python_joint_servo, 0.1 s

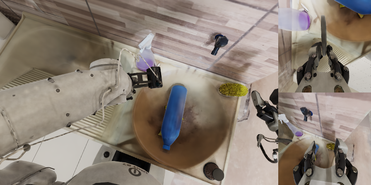R joints -69 47 73 -126 34 -9 -6, 468 -292 268, 86 40 -31, 42 -91 1, 62. L joints 95 85 -114 -119 -47 -16 -29, 380 108 139, 30 -10 -95, -86 -46 -22, 13. Camera 231 25 705, 24 9 -97, 34 -94 0
right.servo_j([-1.208, 0.818, 1.269, -2.198, 0.593, -0.161, -0.100])
right.gripper.move(0.062)
left.servo_j([1.666, 1.491, -1.988, -2.070, -0.813, -0.273, -0.499])
left.gripper.move(0.013)

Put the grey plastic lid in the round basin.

left.servo_j([1.710, 1.502, -2.035, -2.007, -0.717, -0.374, -0.482])
left.gripper.move(0.000)
